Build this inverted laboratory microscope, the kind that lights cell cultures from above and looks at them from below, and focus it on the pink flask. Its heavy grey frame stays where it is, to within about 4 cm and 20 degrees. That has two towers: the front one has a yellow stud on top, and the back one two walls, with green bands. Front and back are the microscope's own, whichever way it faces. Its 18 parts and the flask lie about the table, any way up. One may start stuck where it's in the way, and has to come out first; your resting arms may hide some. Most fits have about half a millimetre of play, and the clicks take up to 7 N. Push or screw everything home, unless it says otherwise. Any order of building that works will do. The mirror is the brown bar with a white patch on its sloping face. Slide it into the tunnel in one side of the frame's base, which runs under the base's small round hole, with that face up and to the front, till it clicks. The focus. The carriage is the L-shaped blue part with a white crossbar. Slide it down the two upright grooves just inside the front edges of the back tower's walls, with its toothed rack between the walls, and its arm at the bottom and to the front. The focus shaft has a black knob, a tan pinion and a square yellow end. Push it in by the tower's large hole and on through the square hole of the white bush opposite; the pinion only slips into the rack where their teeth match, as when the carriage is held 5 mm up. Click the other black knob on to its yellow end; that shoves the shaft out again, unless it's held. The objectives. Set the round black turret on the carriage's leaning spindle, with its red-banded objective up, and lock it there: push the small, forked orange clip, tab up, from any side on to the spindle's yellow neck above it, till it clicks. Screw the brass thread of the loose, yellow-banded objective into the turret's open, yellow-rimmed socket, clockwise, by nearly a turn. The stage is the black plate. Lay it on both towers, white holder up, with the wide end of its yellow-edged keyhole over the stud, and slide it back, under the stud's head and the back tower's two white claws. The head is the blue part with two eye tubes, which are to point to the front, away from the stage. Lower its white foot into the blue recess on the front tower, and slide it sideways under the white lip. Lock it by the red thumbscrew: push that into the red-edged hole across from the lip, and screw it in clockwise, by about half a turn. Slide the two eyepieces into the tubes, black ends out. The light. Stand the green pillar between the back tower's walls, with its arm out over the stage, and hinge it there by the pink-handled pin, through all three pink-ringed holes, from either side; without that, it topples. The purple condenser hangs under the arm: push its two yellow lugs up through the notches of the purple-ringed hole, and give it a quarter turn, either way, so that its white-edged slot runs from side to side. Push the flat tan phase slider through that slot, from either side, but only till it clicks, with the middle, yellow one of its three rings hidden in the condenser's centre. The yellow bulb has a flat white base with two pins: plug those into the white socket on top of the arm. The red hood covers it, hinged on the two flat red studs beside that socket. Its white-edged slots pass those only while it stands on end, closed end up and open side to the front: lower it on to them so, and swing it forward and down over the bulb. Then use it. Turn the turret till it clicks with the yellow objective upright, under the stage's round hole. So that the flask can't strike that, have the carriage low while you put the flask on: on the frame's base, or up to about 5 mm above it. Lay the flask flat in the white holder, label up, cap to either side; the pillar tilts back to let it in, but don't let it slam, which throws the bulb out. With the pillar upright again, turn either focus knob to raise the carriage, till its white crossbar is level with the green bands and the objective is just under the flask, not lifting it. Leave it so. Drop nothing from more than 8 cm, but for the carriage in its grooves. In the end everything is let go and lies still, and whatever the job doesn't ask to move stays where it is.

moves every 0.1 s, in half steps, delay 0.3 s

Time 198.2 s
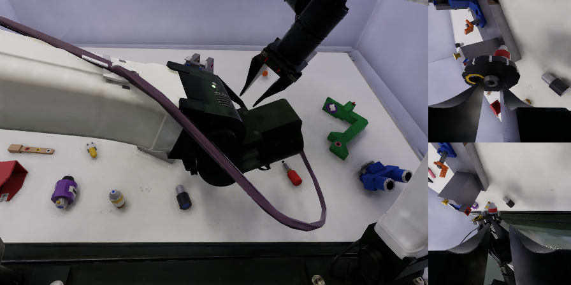C549 R521580344454589498572536440029 L493590327489560579524579444024

R499516458440544498500 L525480508527510544490
R500516459438544497500 L527480507529512545490
R500516459439544495500 L532480507529512543490
R500516461441542496500 L531480505527512542490
R501516463450532496500 L524472504523510532490
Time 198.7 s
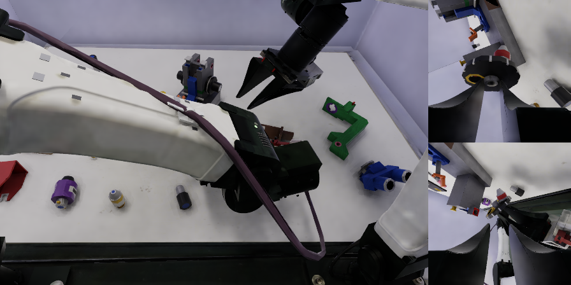C549 R519580342450586488552519417029 L498595328481547586500588452024

R500516465452528495500 L523468503522508529490
R502516466454526495500 L518464503522508525490
R502518466457524494500 L520462504521508522490
R501520463457522494500 L517468501518508523490
R501520463459522495500 L517468501517508521490
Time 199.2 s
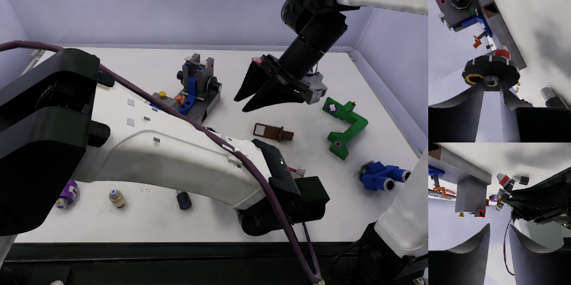C549 R518581340447583482536503407029 L501599328478537590483590459024

R499520462461518494500 L517466501516506518490
R499522462463516495500 L515464500514506517490
R497520466471510496500 L514460502512504512490
R499522467473508497500 L510458502510504511490
R500518470477506497500 L510456502511504509490
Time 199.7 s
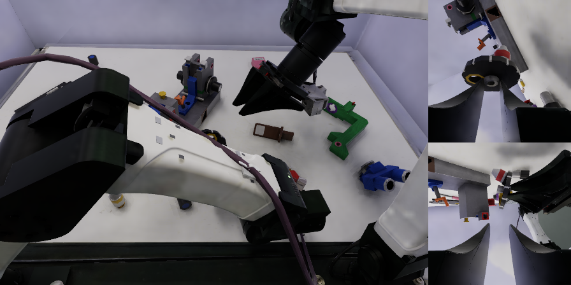C549 R517583339446581478525490404029 L503601328478531592475590464024

R500514474481504498500 L508458501511504509490
R500512474484502497500 L508458501509504508490
R500512474484500497500 L508464501508504506490
R501512472484500497500 L504476502506502507490
R501510477486500498500 L499486502502502505490
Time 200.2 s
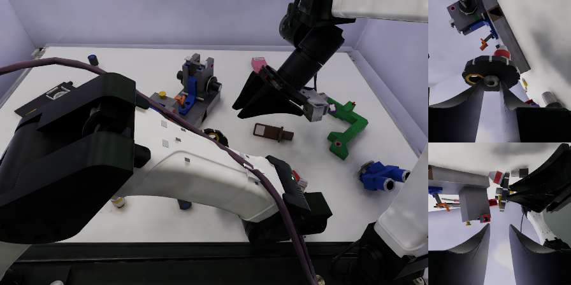C549 R517584338445580476520485403029 L504600328478529593473590465024

R502506481487500499500 L499490502
R502502486492500499500 L498498499
R502500490
R501500494
hold
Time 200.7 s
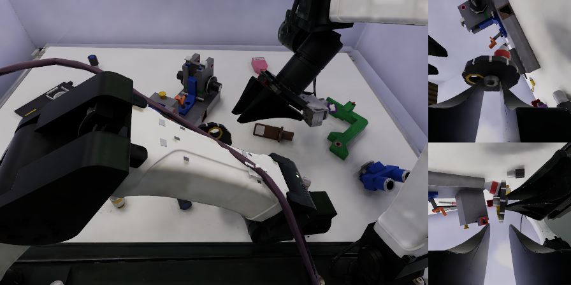C549 R517586336445579472520479404029 L505596328479525594468590469024

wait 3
R498504499
R496510498499500502500
R493514497
R489516500500500504500
R488516503
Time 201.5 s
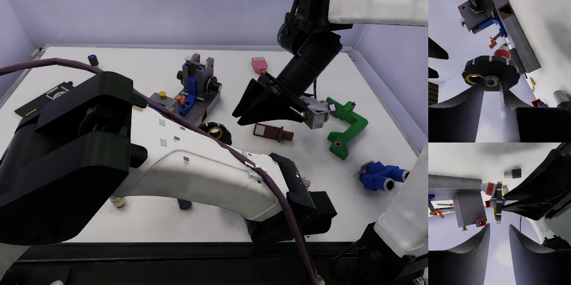C549 R517586334446578470520477405029 L505596328479525594468590469024

R487516505504500506500
R486516507504500506500
R486518507504502506500
R485518509504502506500
R485518509505502504500
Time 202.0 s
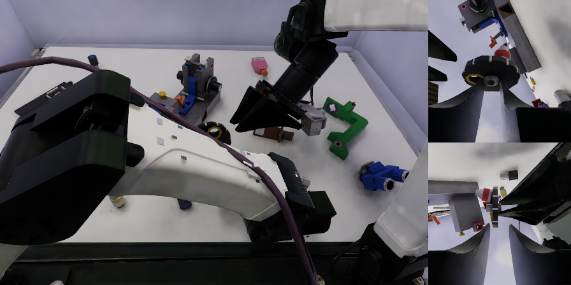C549 R516588332445577467520474406029 L505596328479525594469590469024

R485516509505500504500
R483518508505500504500
R484520506
R488516508
R488514508506502502500
